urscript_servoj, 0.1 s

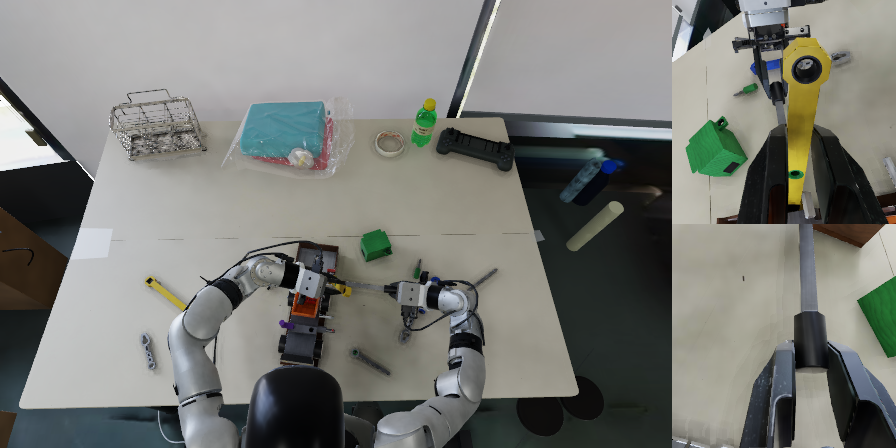R joints -37 -49 20 48 10 -33 66, 338 -188 36, 38 71 -59, 90 -15 40, 18. L joints -92 37 -113 34 -68 -40 -43, 316 -58 123, -8 -89 -44, -85 29 -43, 14. Camera -5 -37 995, 48 -2 -88, -3 -100 1
servoj([-0.6384, -0.8600, 0.3525, 0.8402, 0.1761, -0.5714, 1.1519]) # right
rq_move(201) # right
servoj([-1.6123, 0.6414, -1.9769, 0.5937, -1.1818, -0.6916, -0.7496]) # left
rq_move(213) # left

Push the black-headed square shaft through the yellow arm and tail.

servoj([-0.6321, -0.8723, 0.3464, 0.8344, 0.1844, -0.5663, 1.1540]) # right
rq_move(255) # right
rq_move(255) # left
